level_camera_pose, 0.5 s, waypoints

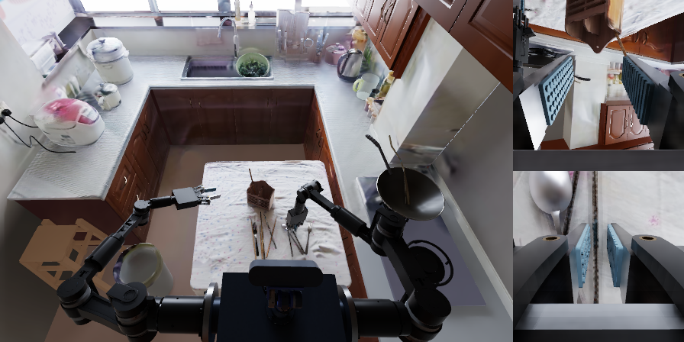R 210 1320 629, 0 100 0, 93 0 36, 15. L -200 1079 710, 82 37 44, -49 8 87, 42. Camera 1338, 0 79 62, 100 0 0
R553830407500600500593500536015 L450770427582537544451508587042

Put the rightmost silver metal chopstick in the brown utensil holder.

R552830407500600499593500536016 L450770427582537544450508586045
